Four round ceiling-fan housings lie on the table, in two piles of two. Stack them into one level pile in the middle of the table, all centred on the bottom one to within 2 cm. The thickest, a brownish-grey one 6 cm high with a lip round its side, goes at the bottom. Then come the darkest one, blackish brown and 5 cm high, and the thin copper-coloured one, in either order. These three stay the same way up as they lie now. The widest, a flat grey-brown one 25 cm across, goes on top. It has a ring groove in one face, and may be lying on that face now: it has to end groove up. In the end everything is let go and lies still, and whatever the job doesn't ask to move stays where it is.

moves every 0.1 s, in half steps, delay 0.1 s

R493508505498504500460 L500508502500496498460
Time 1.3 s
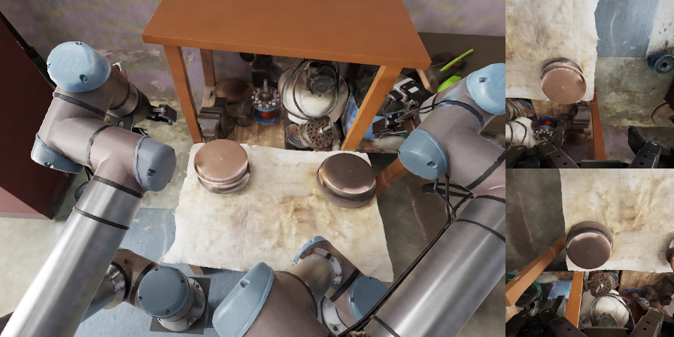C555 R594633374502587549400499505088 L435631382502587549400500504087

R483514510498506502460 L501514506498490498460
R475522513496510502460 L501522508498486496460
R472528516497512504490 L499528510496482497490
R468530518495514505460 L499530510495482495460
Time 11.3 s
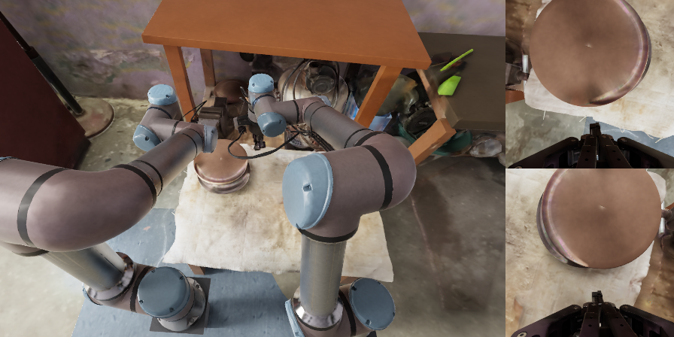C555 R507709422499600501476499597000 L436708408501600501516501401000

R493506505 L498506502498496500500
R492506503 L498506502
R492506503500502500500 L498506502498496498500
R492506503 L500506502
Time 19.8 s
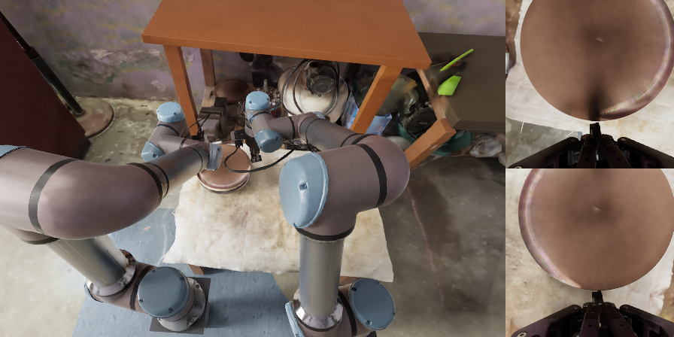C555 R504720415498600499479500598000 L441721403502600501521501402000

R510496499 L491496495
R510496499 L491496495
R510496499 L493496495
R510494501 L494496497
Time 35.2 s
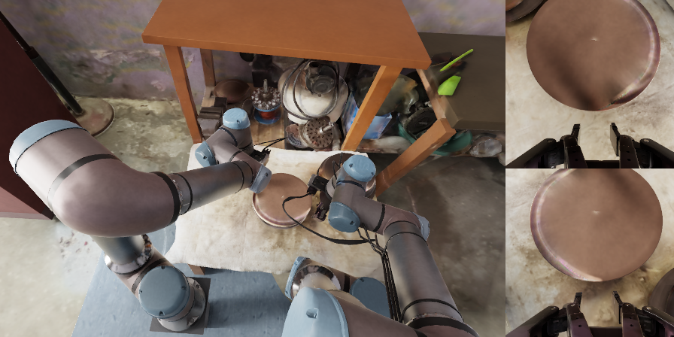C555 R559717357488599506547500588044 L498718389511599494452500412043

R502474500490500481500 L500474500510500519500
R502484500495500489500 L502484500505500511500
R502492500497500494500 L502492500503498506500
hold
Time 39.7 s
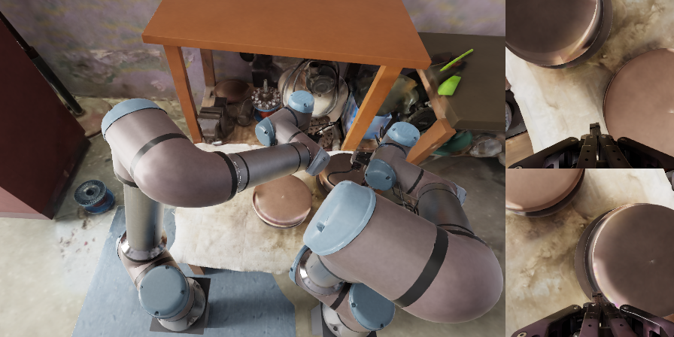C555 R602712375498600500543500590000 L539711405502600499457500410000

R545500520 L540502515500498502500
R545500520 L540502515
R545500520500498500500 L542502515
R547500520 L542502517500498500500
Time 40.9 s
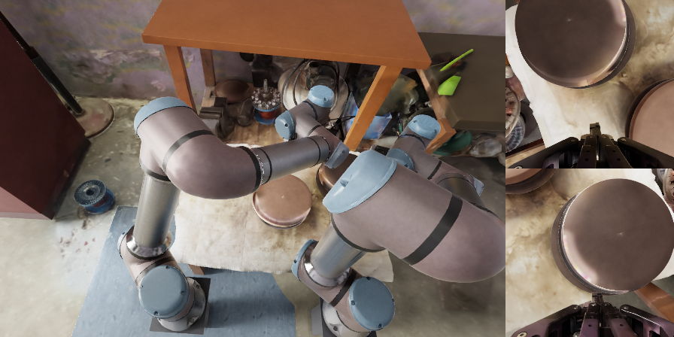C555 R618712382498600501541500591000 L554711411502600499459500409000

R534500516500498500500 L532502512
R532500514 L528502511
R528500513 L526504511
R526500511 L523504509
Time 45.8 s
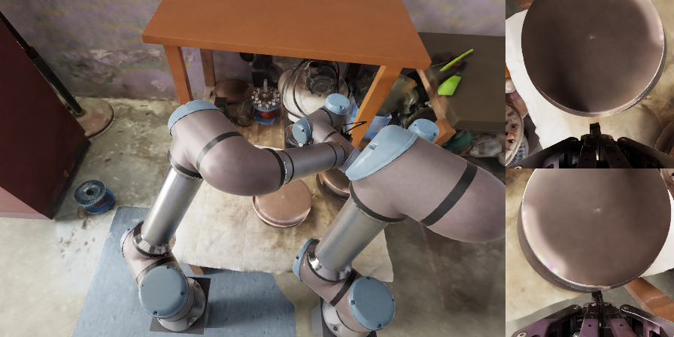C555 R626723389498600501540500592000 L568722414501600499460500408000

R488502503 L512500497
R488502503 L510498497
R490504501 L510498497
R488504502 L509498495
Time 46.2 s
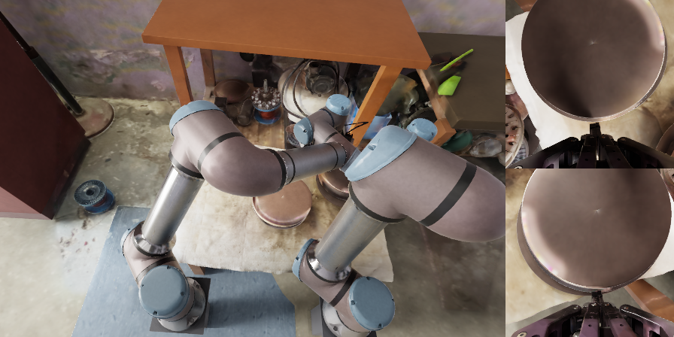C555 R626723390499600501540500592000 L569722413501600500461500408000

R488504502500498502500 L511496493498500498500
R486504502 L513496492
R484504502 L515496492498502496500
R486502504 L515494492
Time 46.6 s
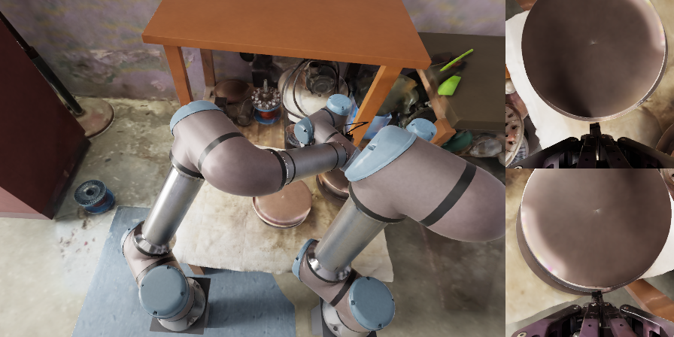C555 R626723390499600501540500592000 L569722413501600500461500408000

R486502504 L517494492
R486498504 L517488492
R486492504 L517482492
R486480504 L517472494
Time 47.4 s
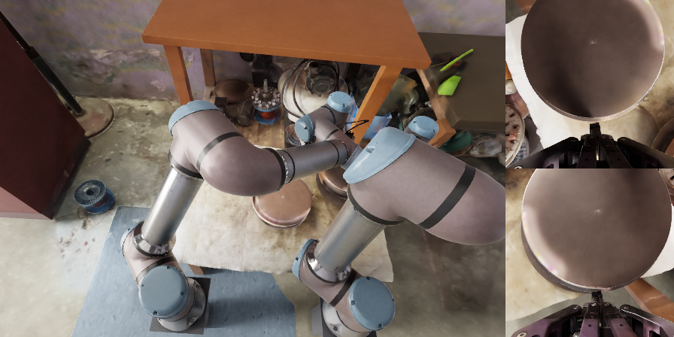C555 R626720390499600500539500592000 L569719413501600499461499408000

R487490506 L517478494
R487494506 L517484494
R487496506 L517488494
R487498506 L517488494
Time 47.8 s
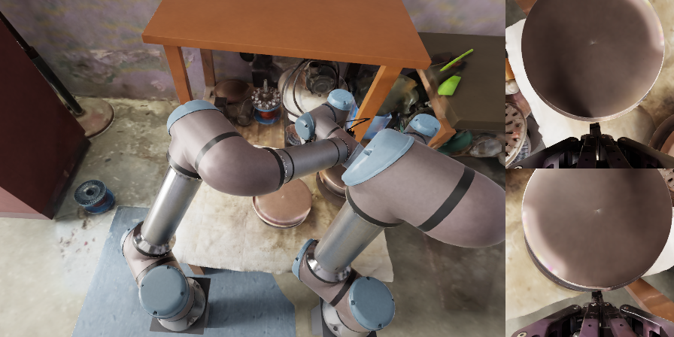C555 R626719390499600500539501592000 L569717413501600499460499408000

R487498506 L517490494
R487498506 L517490494
R487498506 L517490494
R487498506 L517490494
R487498506 L517490494
R487500506 L517490494
R487500506 L517492492
R487500506 L517492492
R487500506 L517492492
R478492501 L507484489
R469484498 L498476486
R461478493 L490470483
R454474490 L482466482
R450472488 L477464481
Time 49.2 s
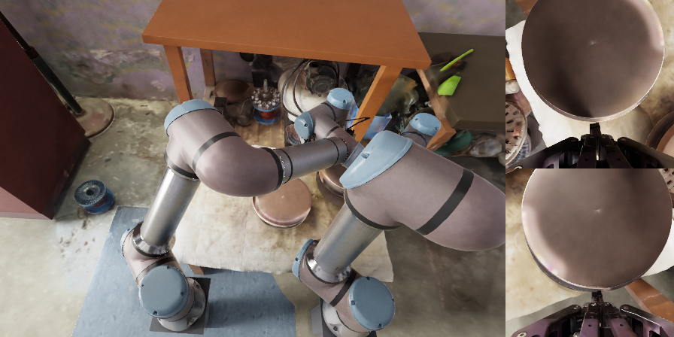C555 R625717389499600500539500592000 L568715413501600499460499408000

R448472488 L473464481501502496500
R446470489502502502500 L471464481
R448472488 L471464481
R450472488 L474464483
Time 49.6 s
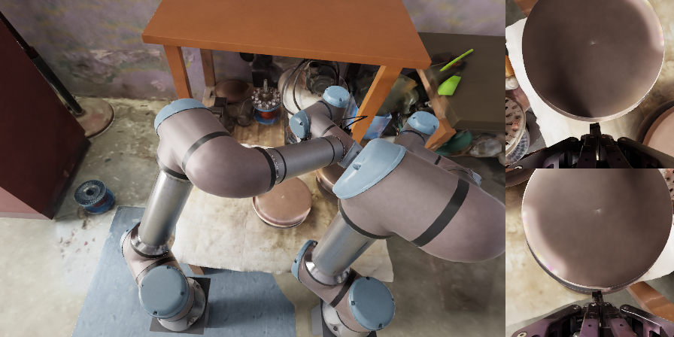C555 R620714387499600500540500592000 L564712411501600499460499408000

R450472488 L474464483499504496500
R448472488 L474466483
R448474486 L471466481
R448474486 L471468481
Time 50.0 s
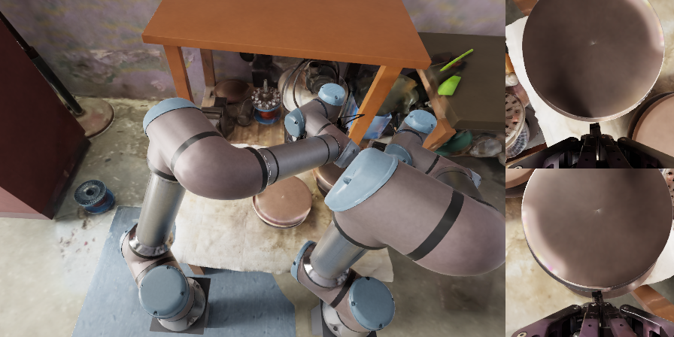C555 R616710385499600501540500591000 L560708410501600499460500409000

R450474486 L471468479
R448480486 L471474479
R446486485501502504500 L469480480
R444492485 L467486478
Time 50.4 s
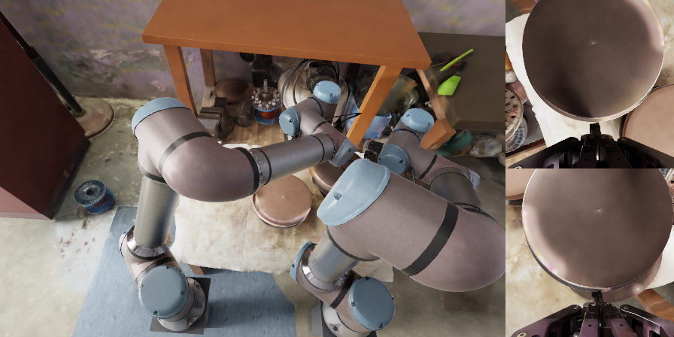C555 R611707383499600501540500591000 L555705408502600499459500409000

R443496483 L465490478500504498500
R443498483 L465492478
R443500483 L465492478
R441500483502502502500 L465494478
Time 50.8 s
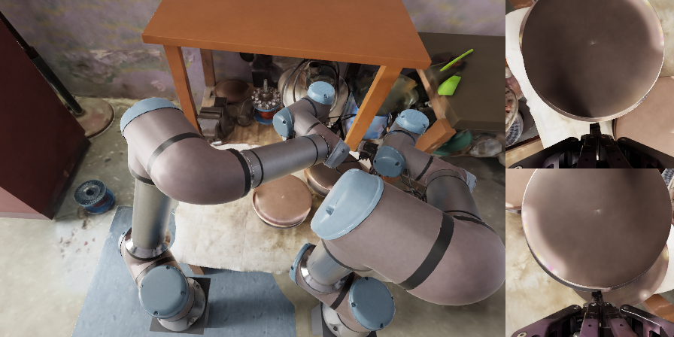C555 R606706381498600500541500591000 L550705406501600499458499409000

R443500483 L465494480
R443500483 L465494480
R443500483 L465494480
R443500483 L465494480499504496500
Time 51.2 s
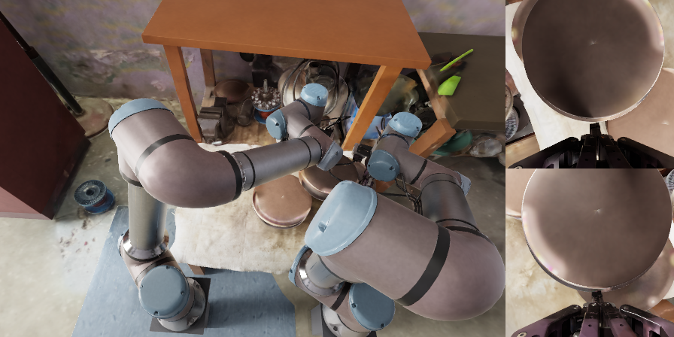C555 R601706378498600501542500591000 L545705404501600499458499409000

R441500483 L463494480
R441500483 L463494480
R443500483500502502500 L465494478
R443500483 L465494478
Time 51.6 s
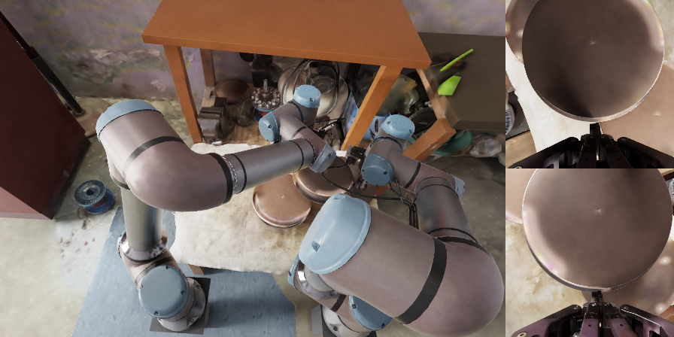C555 R595706376499600501542500591000 L539705402501600499457499410000

R445500483 L465494478
R445500483 L467494478
R445500481 L465494478
R445500481 L465494480499504496500
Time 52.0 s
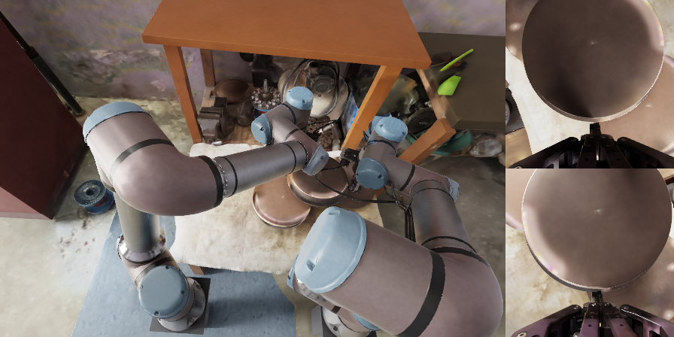C555 R589706374498600501543500590000 L534704400501600499457499410000

R443500481502502502500 L465496480
R443500481 L465496480
R445500481 L465496480
R445500483 L465496478
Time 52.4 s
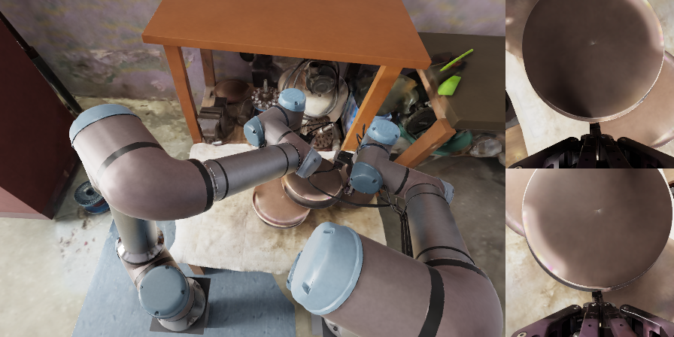C555 R584706371499600501544500590000 L529704398501600499456499410000

R445500483 L465494478
R445500483 L465494478
R445500483500502502500 L465494480502502498500
R445500481 L465496480
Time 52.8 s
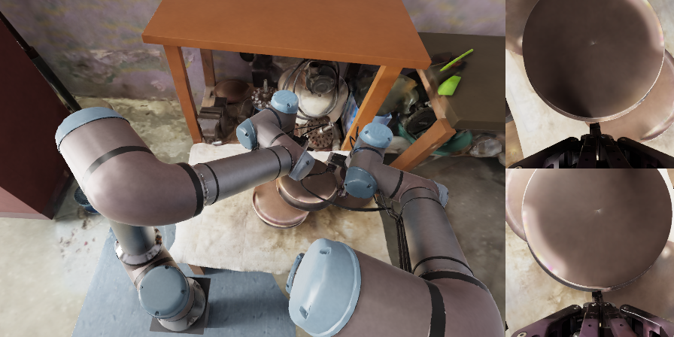C555 R578706369499600501544500590000 L523704395501600499456499410000

R445500481 L465496480502504498500
R445500481 L465496480
R443500483 L463496480
R443500483 L463496480
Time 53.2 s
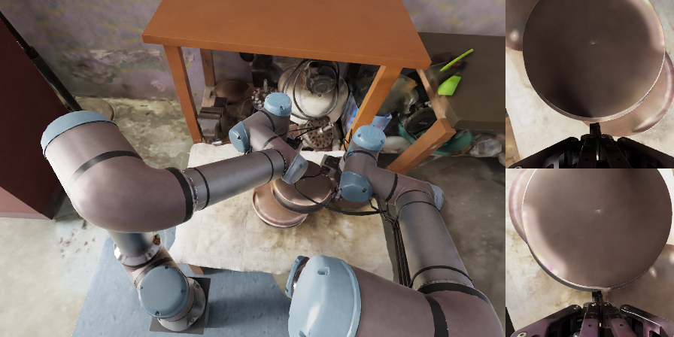C555 R573706366499600501545500589000 L518704393501600499455500411000

R443498483502502502500 L463496480
R445500483 L463496480
R445500483 L463496480499502496500
R443500483 L463496480
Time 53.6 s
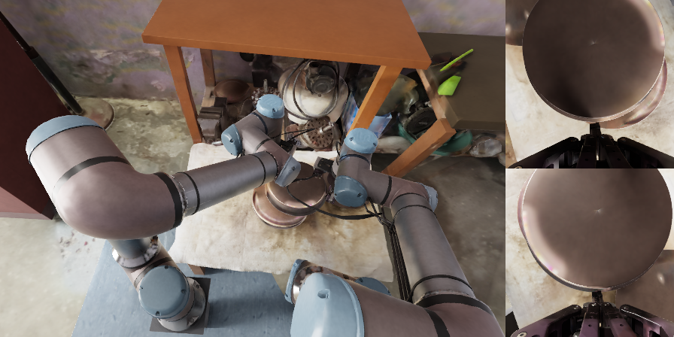C555 R568706364499600501546500589000 L513704391501600499454500411000

R445500483 L463498480
R445500481 L463498478499504496500
R445500481500502502500 L465498478
R445500481 L463498478
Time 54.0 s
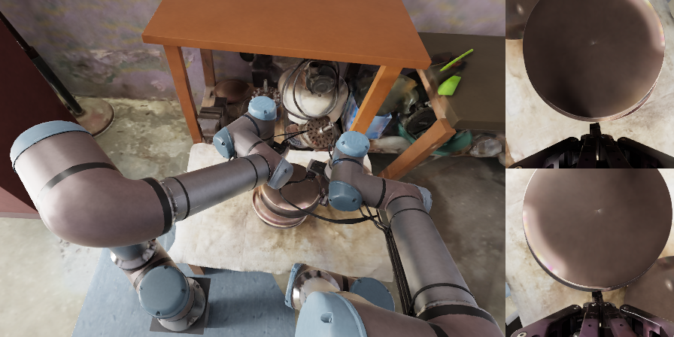C555 R562706361499600501546500589000 L508704389501600499454500411000

R454500486 L472498483
R465506490 L482502486
R475512495 L493508491
R484518498 L501514494
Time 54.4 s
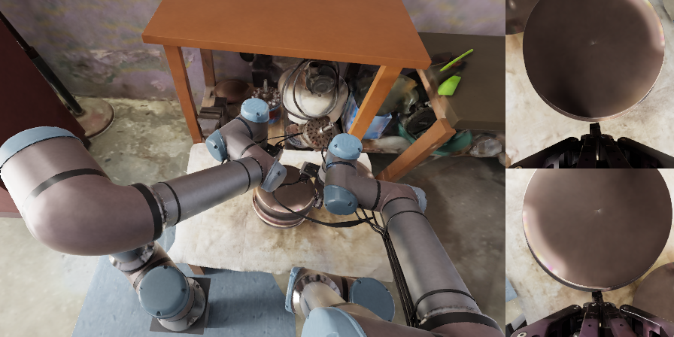C555 R557707359499600501547500588000 L503705388501600499453500412000

R488522502 L505520495
R492522503 L507520495
R492518503 L507518495
R492514503 L508514497
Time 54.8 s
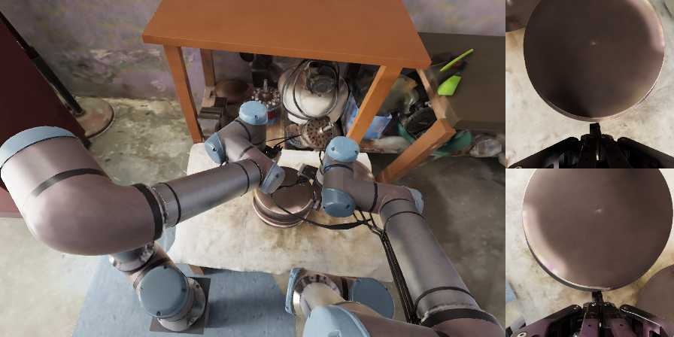C555 R556709359499600501547500588000 L502707387501600500453500412000

R492510503 L510508497
R494506501 L506506497
R498506498 L502504498498500500500
R501504496 L496504501
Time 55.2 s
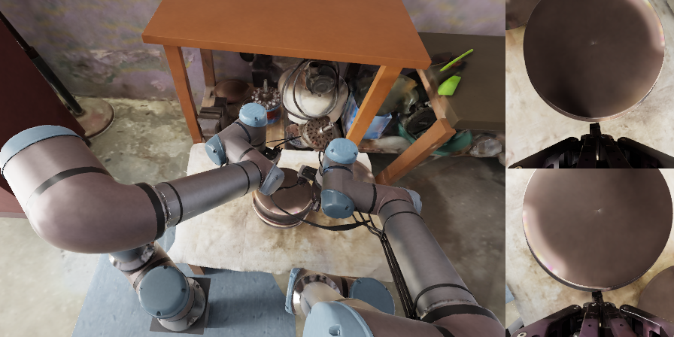C555 R556711359499600501547500588000 L502708387502600500453500412000

R505502495500500500500 L490502503
R513498492 L485498506
R519494488 L479494511
R522492485 L477490511
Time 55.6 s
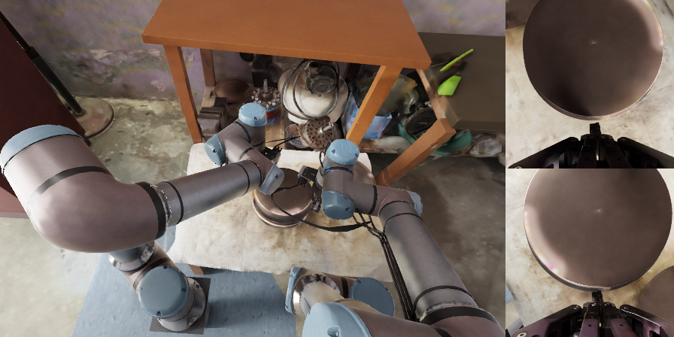C555 R557711359498600501547500588000 L502709388501600499453500412000

R517494488 L481490510
R513484490 L487480508
R507474493 L491470505
R505464495 L494460503
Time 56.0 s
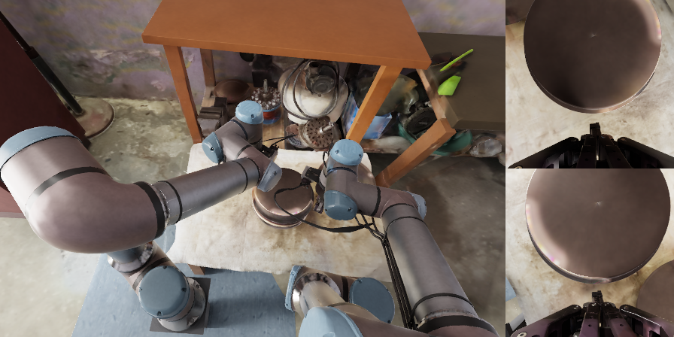C555 R559710357499600501547500588000 L499708389501600498453499412000

R504456499 L496454502
R504454499 L496452502
R504464499 L496462502
R502474500 L498474502
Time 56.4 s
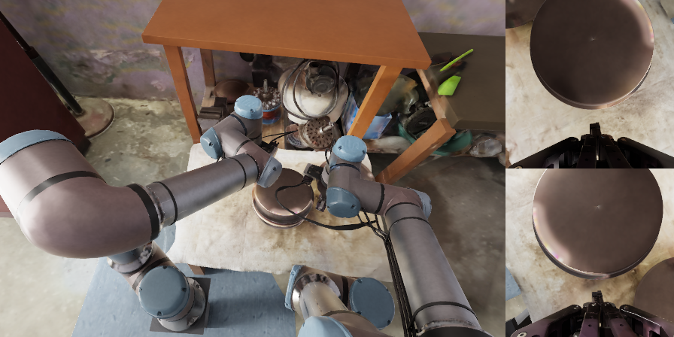C555 R559705357499600501547500588000 L499703389501600498453499412000

R502484500 L498484502
R502492500 L498490500
R500496500 L498494500
L498496500
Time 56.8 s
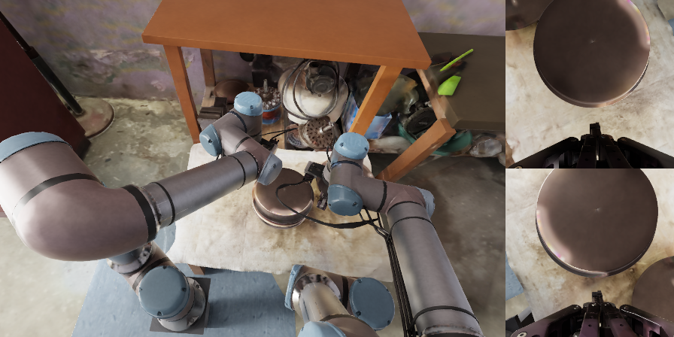C555 R560703357499600501547500588000 L499701389501600498453499412000

hold
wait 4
R510494503 L511500505
R521488505 L519498510
R529482508 L528496513
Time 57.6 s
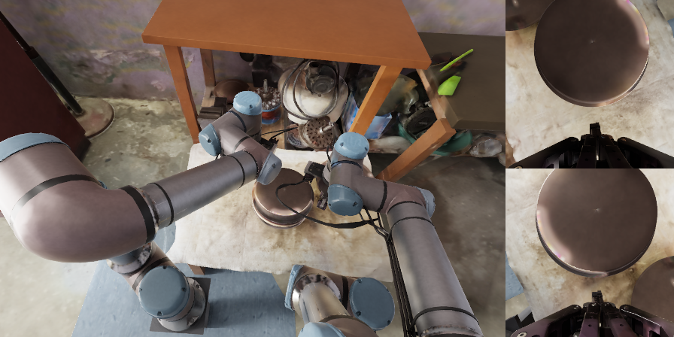C555 R560702357499600501547500588000 L499700389501600499453500412000

R536478512 L534496514
R530482510 L528496513
R534488510 L532498512
R536492512 L534500514
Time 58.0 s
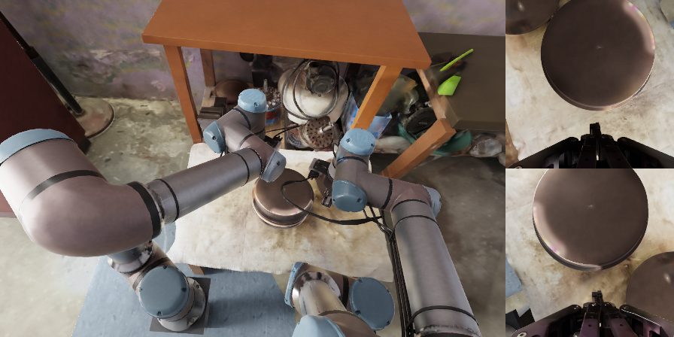C555 R564700358499600501547500588000 L502699391502600499453500412000

R540496513 L538502515
R544498515 L540502517
R546500514 L542502517
R548500516 L542502517
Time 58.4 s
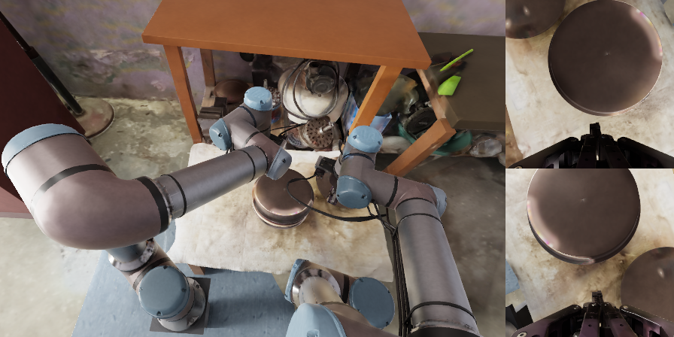C555 R568699359499600501547500588000 L506699393502600499453500412000

R548500516 L542502517
R548500516 L542502517
R548500516 L542502517
R546500516 L544502517
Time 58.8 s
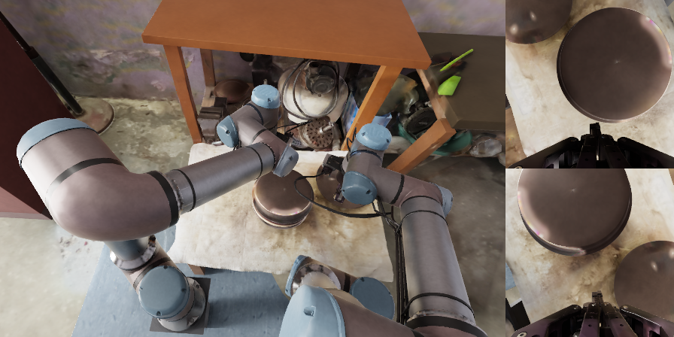C555 R574699361499600501547500588000 L511699395502600499453500412000

R546500516 L544502517
R546500516 L544502517
R549500518 L545502519
R549500518 L545502519
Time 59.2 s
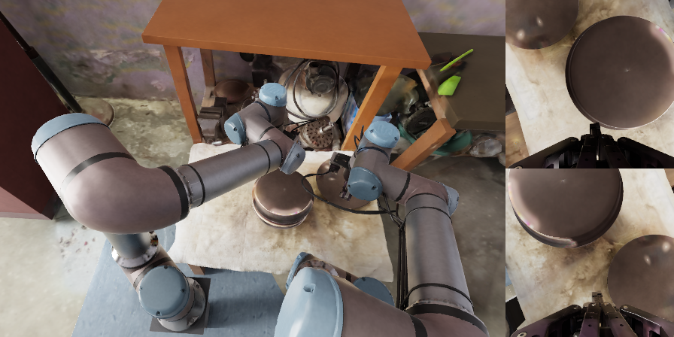C555 R579699363499600501547500588000 L516699397502600499453500412000

R549500518 L545502519
R548500516 L542502517
R548500516 L542502517
R548500516 L542502517
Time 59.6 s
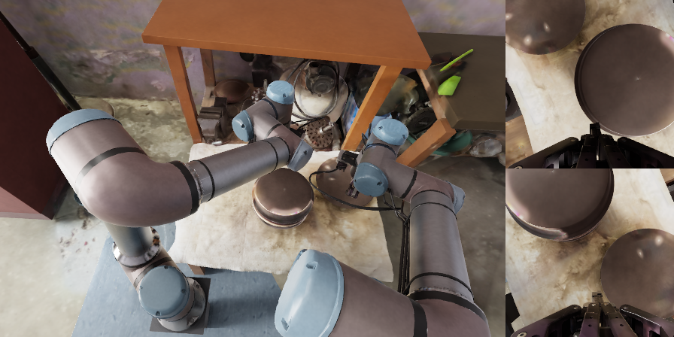C555 R585699365499600501547500588000 L522699399502600499453500412000

R548500516 L542502517
R548500516 L544504517
R546500516 L544504517
R546502516 L545504519
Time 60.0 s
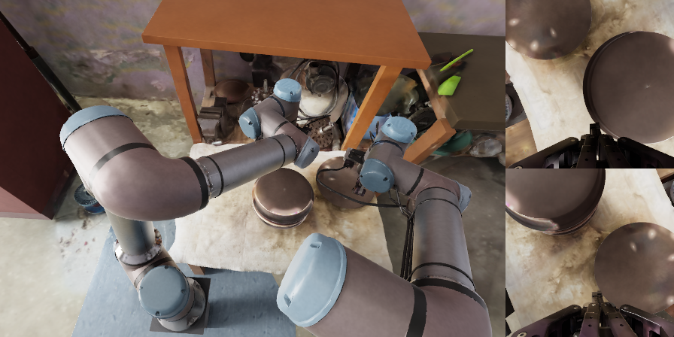C555 R591699367499600501547500588000 L527699401502600499453500412000

R546502516 L545504519
R548502516 L543504519
R548504516 L542506517
R549504518 L542508517
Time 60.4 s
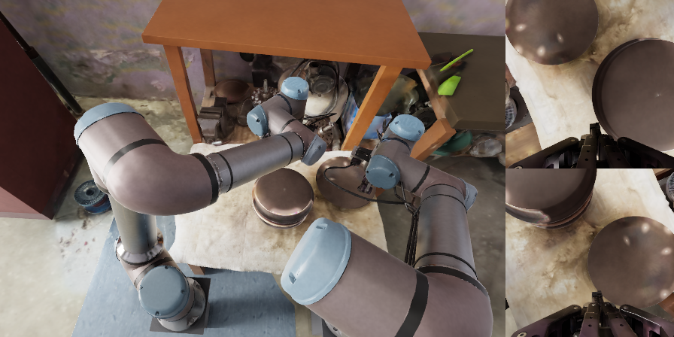C555 R596699369499600501547500588000 L532699404502600499453500412000

R549506518 L542508517
R546508516 L544510517
R540508515 L538510513
R538514513 L536516514
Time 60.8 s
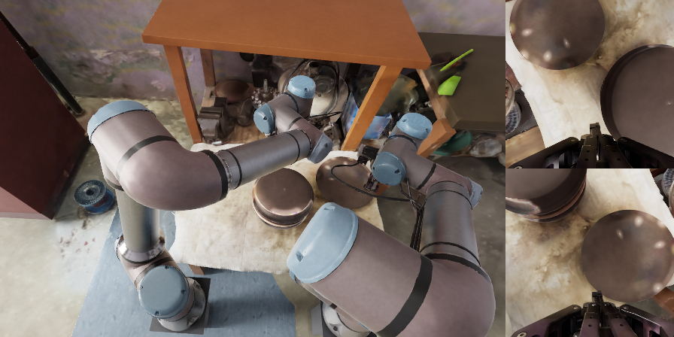C555 R602700371499600501547500588000 L537700406502600499453500412000

R536520514 L534522512
R536524512 L534528512
R538528511 L534530514
R538530511 L534532514
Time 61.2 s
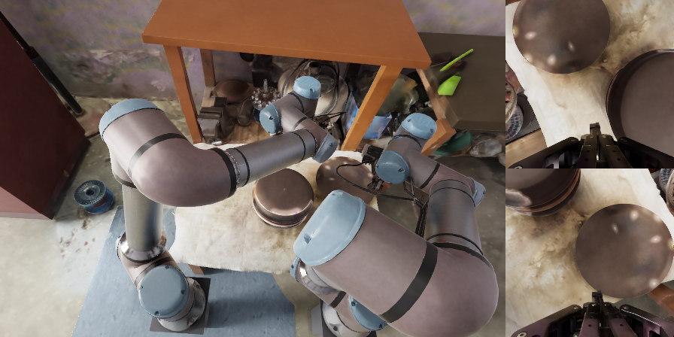C555 R606702372499600501547500588000 L541702408501600499453500412000

R538532513 L534534514
R538532513 L536534514
R536532514 L536534514
R536532512 L536534514
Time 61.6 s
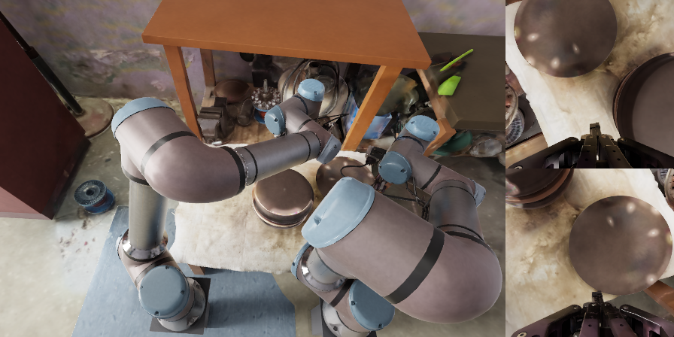C555 R611705374499600501547500588000 L545705409501600499453500412000

R538532511 L534534514
R538532511 L534534514
R538532513 L534534514
R538532513 L536534514
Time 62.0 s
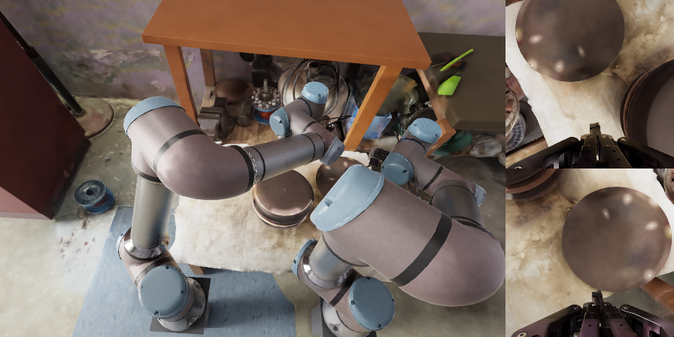C555 R615709375499600501547500588000 L549709411501600499453500412000

R538534513 L536534514
R538534513 L536536514
R536532512 L534536514
R536532512 L534534512
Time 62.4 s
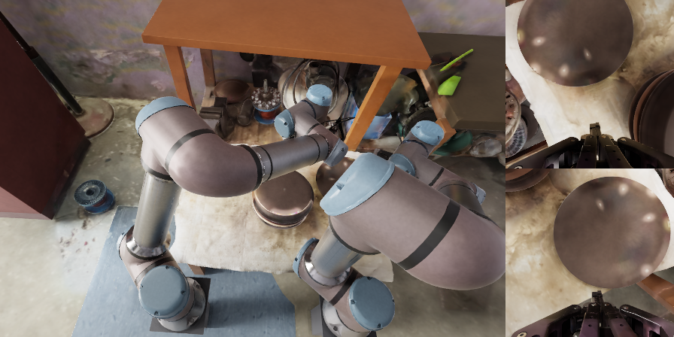C555 R619713377499600501547500588000 L553713413501600499453500412000

R534530512 L532532512
R532528510 L530530510
R530526510 L528528511
R527524509 L525526509
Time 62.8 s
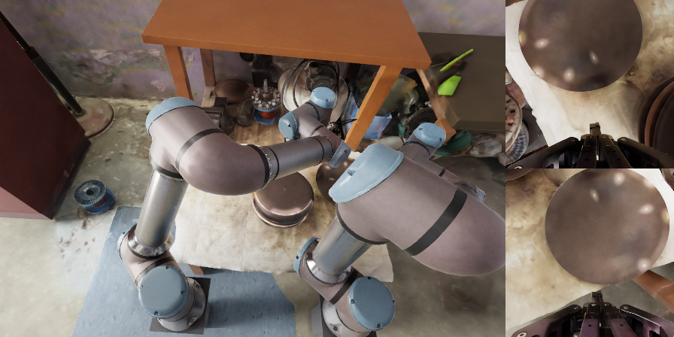C555 R623716378499600501547500588000 L556717414501600499453500412000

R525522507 L523524509
R523520507 L521522507
R521518505 L519520506
R519516506 L519518506
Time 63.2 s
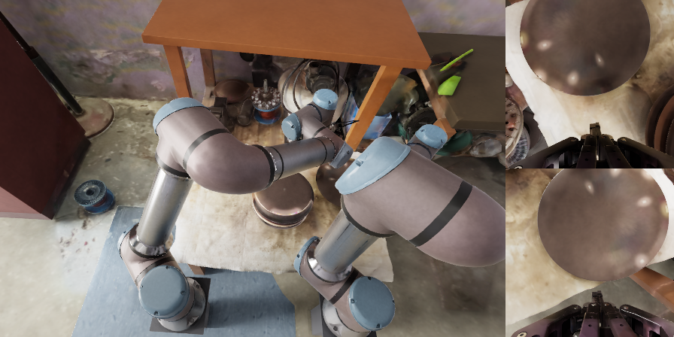C555 R626719379499600501547500588000 L559719415501600499453500412000

R517514506 L517518506
R515512504 L515516504
R515512504 L513514504
R513510504 L512514502
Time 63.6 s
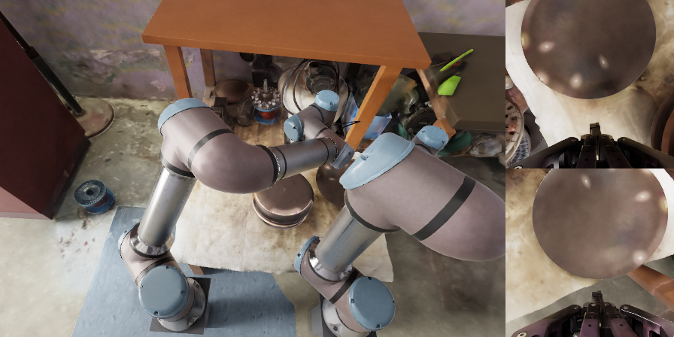C555 R628721380499600501547500588000 L561721416501600499453500412000

R512510502 L510512503
R510510503 L510512503
R508508503 L510510503
R508508503 L508510503
